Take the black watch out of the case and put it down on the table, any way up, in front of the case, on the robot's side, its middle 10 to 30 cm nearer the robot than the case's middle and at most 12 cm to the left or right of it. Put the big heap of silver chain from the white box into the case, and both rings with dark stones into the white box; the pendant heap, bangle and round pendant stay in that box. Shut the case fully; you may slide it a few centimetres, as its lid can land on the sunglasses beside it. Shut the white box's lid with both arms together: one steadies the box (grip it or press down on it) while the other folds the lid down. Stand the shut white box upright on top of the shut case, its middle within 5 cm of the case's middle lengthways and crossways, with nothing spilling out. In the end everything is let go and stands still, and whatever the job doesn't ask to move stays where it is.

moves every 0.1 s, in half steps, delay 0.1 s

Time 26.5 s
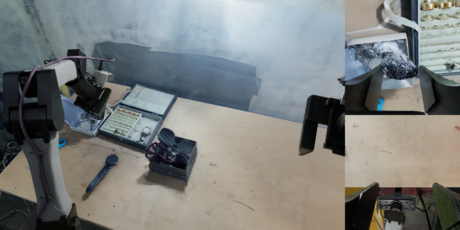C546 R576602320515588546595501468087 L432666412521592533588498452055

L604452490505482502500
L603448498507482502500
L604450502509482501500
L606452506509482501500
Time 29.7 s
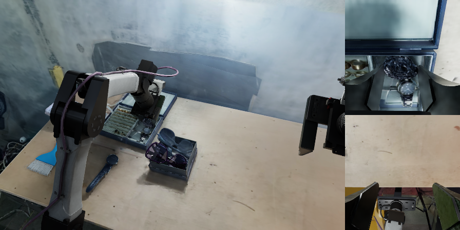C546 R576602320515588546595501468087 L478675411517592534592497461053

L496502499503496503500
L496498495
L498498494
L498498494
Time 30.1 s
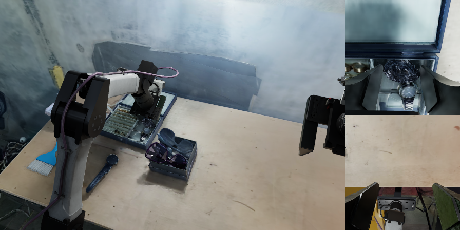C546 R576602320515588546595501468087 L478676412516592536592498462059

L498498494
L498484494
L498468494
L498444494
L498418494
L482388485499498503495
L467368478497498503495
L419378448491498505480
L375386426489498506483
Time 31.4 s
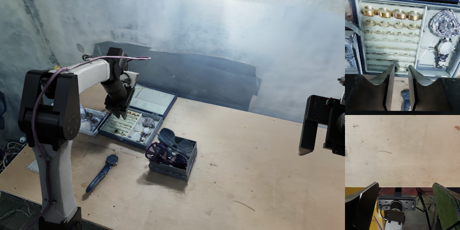C546 R576602320515588546595501468087 L452662403509595529595501469021

L495510460495512498500
L509492484503512497500
L511472501509510495500
L510468499509508495500
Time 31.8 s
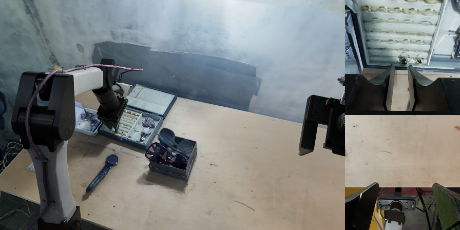C546 R576602320515588546595501468087 L447669397508597523594500466021

L510468492505506496500
L509466490503506497500
L509462490503506497500
L509462490503506497500
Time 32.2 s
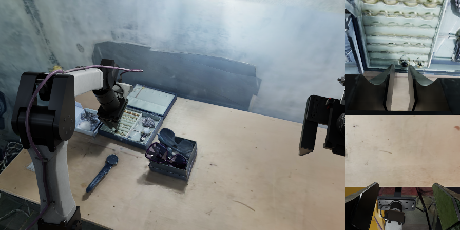C546 R576602320515588546595501468087 L448669398508597524594500466021

L509464490503506497500
L509464490503506497500
L509462490503506497500
L509462490503506497500
L509462490503506497500
L509464490503506497500
L509462490503506497500
L508464491503506497500
L508464491503504497500
L508464491503504497500
L508464491503504497500
L511468494503504497500
L511472496503506497500
L511472496503504497500
L511472496503504497500
L511472496503504497500
L511472496503504497500
L511472496503504497500
L509472497503504497500
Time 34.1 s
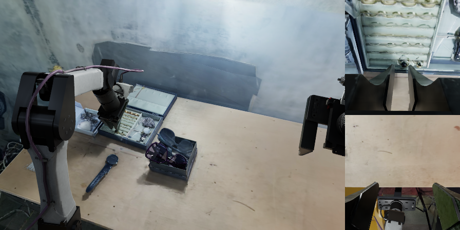C546 R576602320515588546595501468087 L448669398509597524594500465021

L505474496
L501480497
L501486497
L499488498
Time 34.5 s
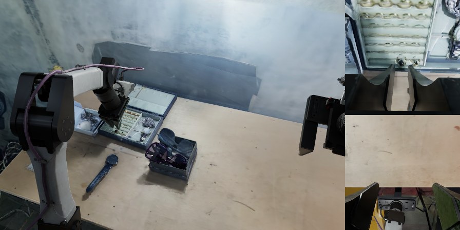C546 R576602320515588546595501468087 L449667398511596526593499464021

L499488498
L499488498
L499488498
L499488496
L499488498
L500488500
L501490502
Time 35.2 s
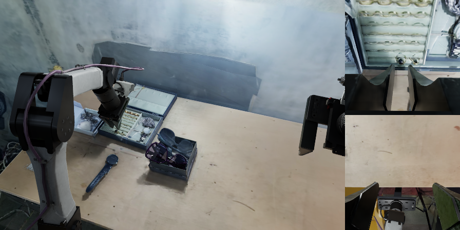C546 R576602320515588546595501468087 L449667398511596525593499463021

L501490502
L499490503
L501490502
L501490502
L499490503
L501490502
L501492502
L501490502
L499508504
L499526504
L499536504
L499546503
L500550500
L500552500
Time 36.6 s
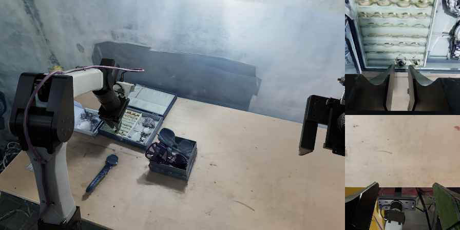C546 R576602320515588546595501468087 L449669398511596526593499463021

L500546500
L500542500
L499534498
L499528496
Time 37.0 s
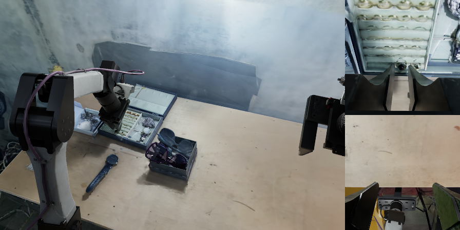C546 R576602320515588546595501468087 L449670398511595528593500463021

L498530494
L498530494
L498530494
L498530494
L498530494
L498528494
L499522496
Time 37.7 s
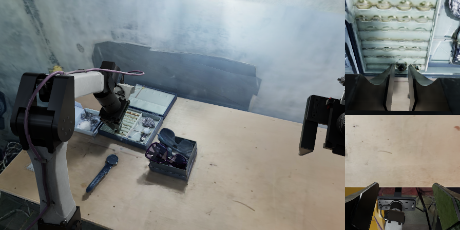C546 R576602320515588546595501468087 L449671398511596527593500463021

L499514496
L500506500
L500504500
L500506500
L500506500
L500506500
L500504500
L500504500
L500504500
L500506500
L500506500
L500504500500500500479
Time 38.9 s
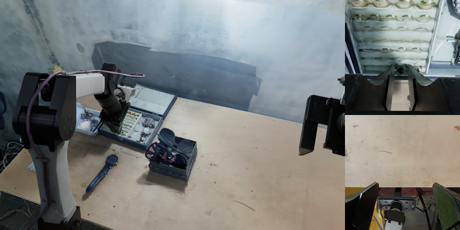C546 R576602320515588546595501468087 L449673398511596526593499463021

L500504500500500500479
L498506501500500500486
L498506501500500500486
L498506501500500500486
L498506501
L500506500
L498506501
L498506501
L498506501
L500506500
L498506501
L498506501
L498506501
L500506500
L498506501
L500506500
L500506500
L498492501
L498478501
L500464500
L500452500
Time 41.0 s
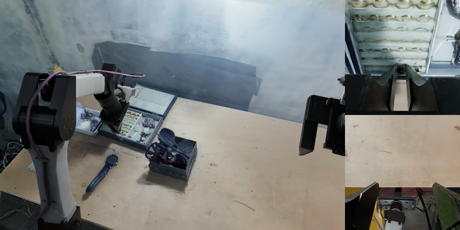C546 R576602320515588546595501468087 L449673398511596526593499463014

L500438500500498500488
L498426501502498499488
L481410506502494499488
L464398512504490499490
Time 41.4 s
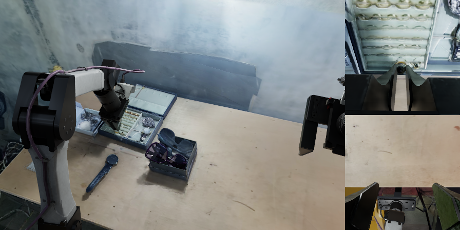C546 R576602320515588546595501468087 L449669398511596524593499463013

L430414524504480501490
L395442527503472501490
L376470526498468501490
L375490530496468501490
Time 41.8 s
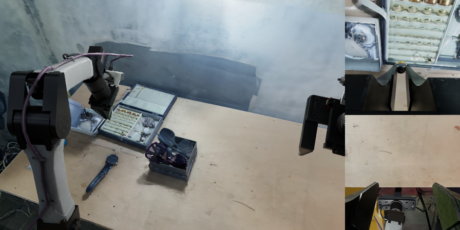C546 R576602320515588546595501468087 L439660404509595529596500472013

L382504532494468500490
L386506531496470499490
L407518524496474501490
L426530517498480501490
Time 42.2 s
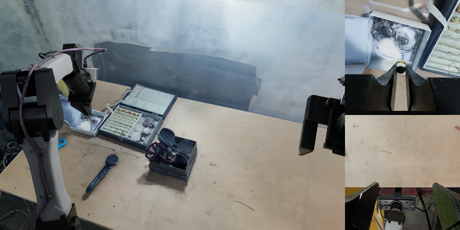C546 R576602320515588546595501468087 L420662410504596529599499489013

L460544507498488501490
L478552510501492502490
L488540508503494501490
L490532508503494501490
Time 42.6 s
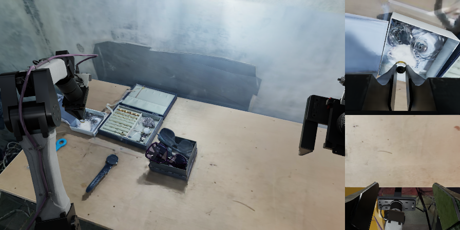C546 R576602320515588546595501468087 L414670411503596526600499494013

L490516508503494501490
L489504506503496501490
L489500504
L490500501
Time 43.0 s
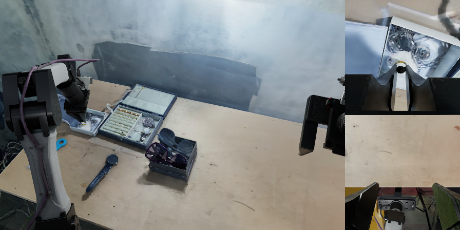C546 R576602320515588546595501468087 L414673411503596527600499494013

L491500499
L491500499
L491500499
L491500499
L491500499
L491500499
L491500499
L491500499
L491500499
L491500499
L491500499
L491500499
L491500499
L494498500
L496498499
L496498499
L496498499
L496498499
L496498499
L496498499
L496498499
hold
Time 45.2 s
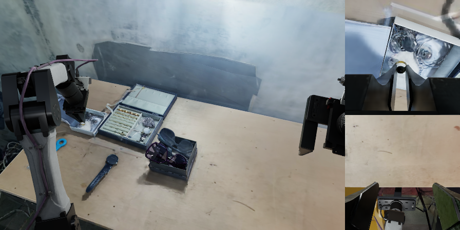C546 R576602320515588546595501468087 L413673411503596527600499495013

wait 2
L500498500501500502514
L501498502501500502508
L501498502501500502506
hold
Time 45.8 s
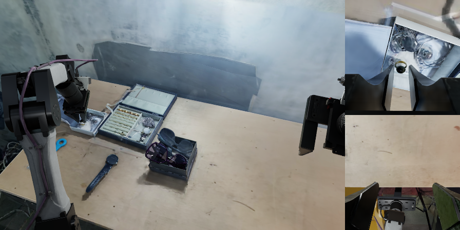C546 R576602320515588546595501468087 L413673411503596527600499495022

hold
hold
hold
L503484501
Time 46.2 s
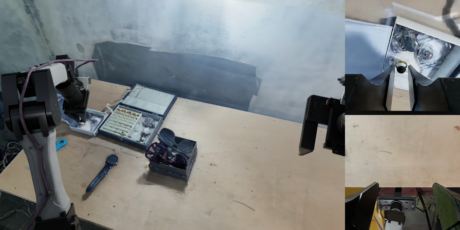C546 R576602320515588546595501468087 L412673411502596527600499495021

L503470501
L503444501
L503422501
L520404489499504498500
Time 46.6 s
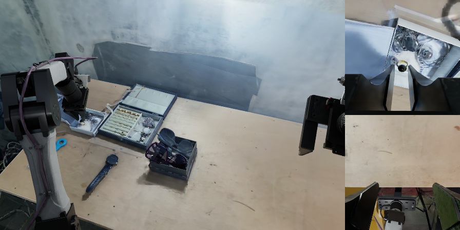C546 R576602320515588546595501468087 L412670413502596528600500496021

L538396476499508498500
L587416451497518499500
L630428436499530498500
L663446425502538499500
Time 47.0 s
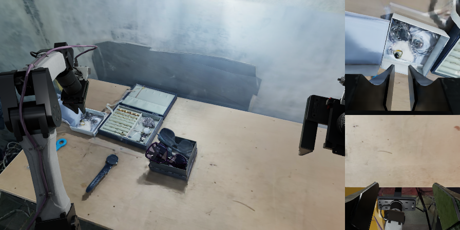C546 R576602320515588546595501468087 L417661411503596528600500492021

L666464422499540498500
L651484427501536497500
L637494438504534499500
L590516461506522498500
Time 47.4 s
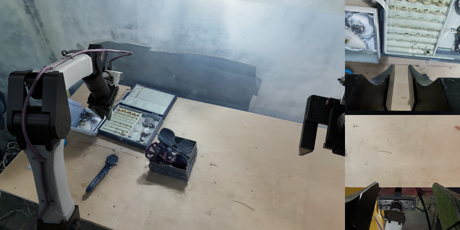C546 R576602320515588546595501468087 L444658399509597523595498469021

L549530483510510499500
L517528500512500498500
L503516508512498498500
L503496516512500498500
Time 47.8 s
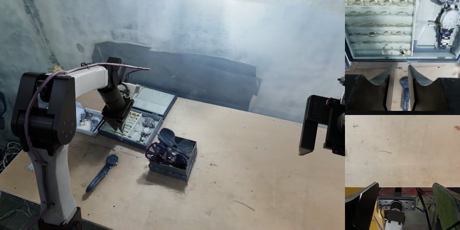C546 R576602320515588546595501468087 L453666393510597520593498462021

L504488511512500498500
L502488506508500497500
L503488501506500498500
L502488499
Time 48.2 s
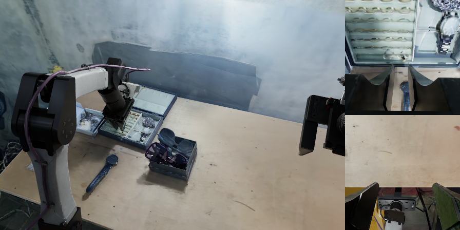C546 R576602320515588546595501468087 L454666395511597523593499462021

L502488499
L502488499
L502488499
L502488499
L502488499
L502488499
L502488499
L502488499
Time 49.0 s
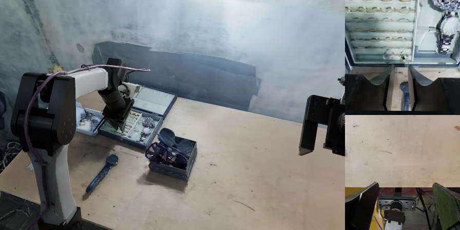C546 R576602320515588546595501468087 L454666395511597524593499462021

L502490499
L502490499
L502490499
L502490499
L502490499
L502490499
L502490499
L503492501
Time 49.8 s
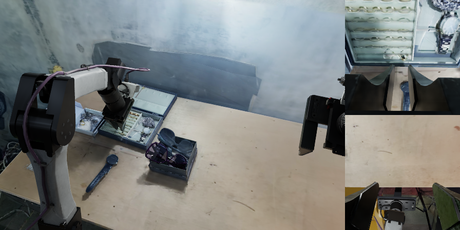C546 R576602320515588546595501468087 L454666395511596524593499462021

L503496501
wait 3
L504512505
L507524508500498500500
L507524508
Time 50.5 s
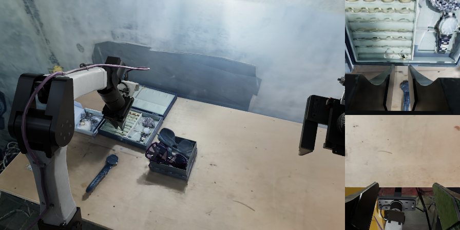C546 R576602320515588546595501468087 L454665395511596526593499463021

L503524503
L503522501
L502522499
L501522497
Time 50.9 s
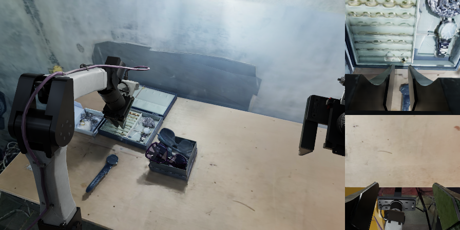C546 R576602320515588546595501468087 L454665396512595528593499464021

L501522497
L501522497
L501522497
L501522497
L501522497
L501522497
L501522497
L501522497
L501518496
L501510497
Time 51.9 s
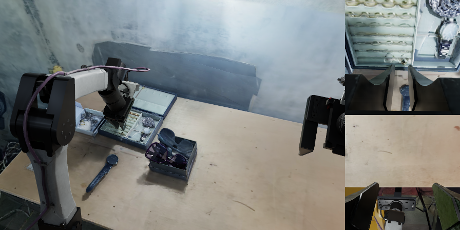C546 R576602320515588546595501468087 L454667396511596526593499464021

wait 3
L502502499
L503504497
L503504497
L501504497
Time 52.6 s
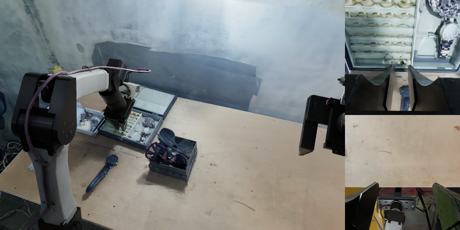C546 R576602320515588546595501468087 L455667396511596526593499464021

hold
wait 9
L500512500
L500524500
L500530500
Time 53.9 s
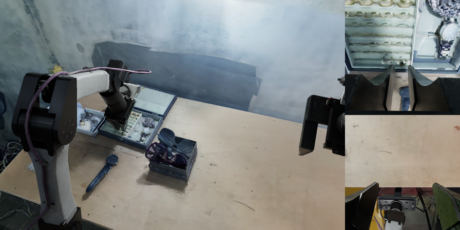C546 R576602320515588546595501468087 L455669396511596526593499464021

L501528502
L500522506
L501520508
L501514508
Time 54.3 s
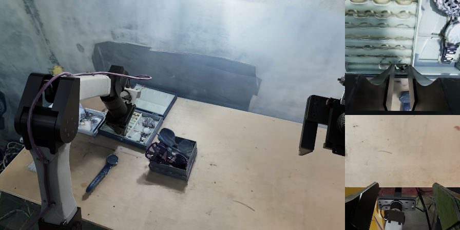C546 R576602320515588546595501468087 L454673395511596524593499464021

L501514508
L501510508
L501504508
L501504508
L501506508
L501504508
L501506508
L501504508
L501506508
L501504508
L501504508
L501504508
L501506508
L501504508
L501504508
L501506508
L501504508
L501504508
L501506508504500499479
L501504508504500499479
L498506507503500501488
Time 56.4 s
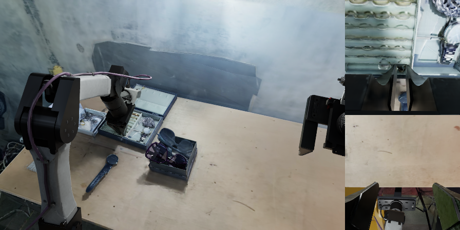C546 R576602320515588546595501468087 L455673395511596524593498464013

L498506507503500501488
L498506507503500501488
L498506507
L498506507
L498506507
L498504507
L498504507
L498504507
L498504507
L498504507
L498504507
L498506507
L498504507
L498504507
L498504507
L498492507
L498478507
L498464507
L498450507
L500436506
L501426504
L486410509503498497490
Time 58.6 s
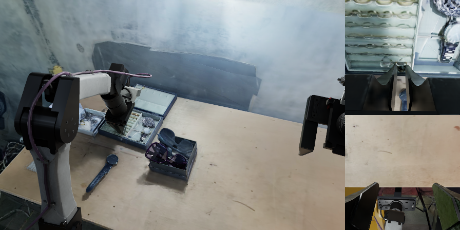C546 R576602320515588546595501468087 L454671395510597524593500464013

L471394514505494496490
L436410524505484496490
L402436523503474497490
L381462517497470497490
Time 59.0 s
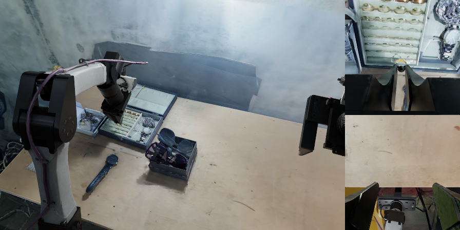C546 R576602320515588546595501468087 L450662401509596528595500469012

L380476520497470497490
L389486528497472497490
L391494527497472497490
L414510519497478497490
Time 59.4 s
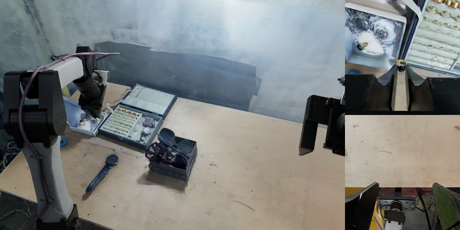C546 R576602320515588546595501468087 L429662406503595530599500488012

L434524512497484497490
L467536503497492497490
L486542507
L496532506
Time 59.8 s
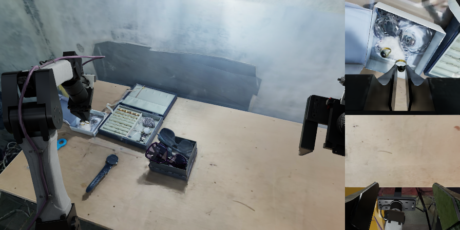C546 R576602320515588546595501468087 L419669408501596527600500497012

L496522501
L497506503
L497494503
L496494501
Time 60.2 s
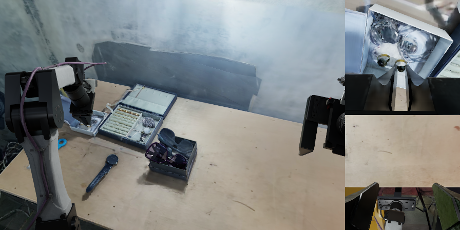C546 R576602320515588546595501468087 L419674408501596526600500497012

L497494503
L497494503
L497494503
L496494501
L496494501
L497494503
L497494503
L497494503
L496494501
L496494501
L496494501
L494494502
L494494502
L494494502
R467516539509496508500 L494494502502500499514
R434532580518492515500 L494494502502500499512
R406544615524488521500 L494482502502500499510
R397538632534490526500 L499468496
R400528640541494528500 L502446495
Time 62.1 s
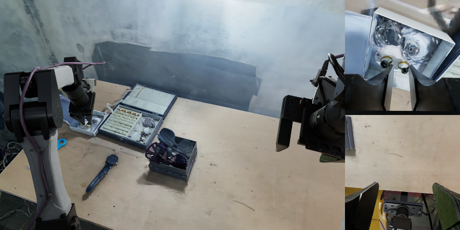C546 R566610330506587548596507474087 L418674409501596528600500498024

R400526646544496529500 L502424495
R398524651545494531500 L508396504501502497500
R395526657543494532500 L515382506503502497500
R394532659541492533500 L547402539517510494500
